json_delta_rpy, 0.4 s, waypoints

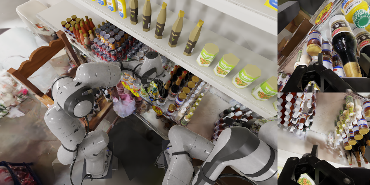R 39 -431 664, 42 -22 -88, 38 93 -5, 89. L 384 -182 367, -8 -29 -95, 100 -5 -7, 72. Camera -127 13 1275, 48 -3 -88, -4 -100 1

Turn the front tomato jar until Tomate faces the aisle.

{"right": {"position": {"x": 0.0, "y": -0.2, "z": -0.1}, "rotation": {"roll": 0.0, "pitch": 0.1, "yaw": 0.0}}, "left": {"position": {"x": -84.3, "y": 9.1, "z": -49.5}, "rotation": {"roll": 12.2, "pitch": -1.6, "yaw": 9.8}}}
